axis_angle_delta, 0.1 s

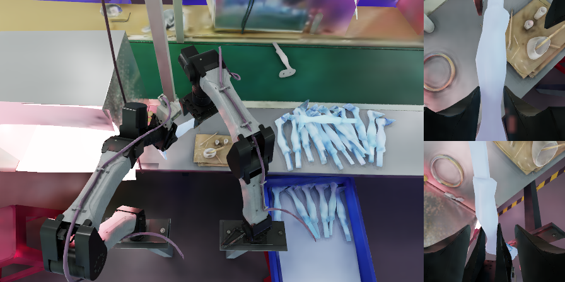R 326 21 205, 12 5 -99, -77 -63 -13, 54. L 287 88 154, 60 -56 -58, -68 -73 0, 27. Camera -128 -36 885, 48 -1 -88, 2 -100 2

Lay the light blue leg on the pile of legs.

right position: 0.3 -0.1 0.4; rotation: 0.10 -0.97 -0.23 1.6; gripper: 5.5
left position: 0.2 -0.5 0.5; rotation: -0.53 -0.28 -0.80 2.0; gripper: 0.0
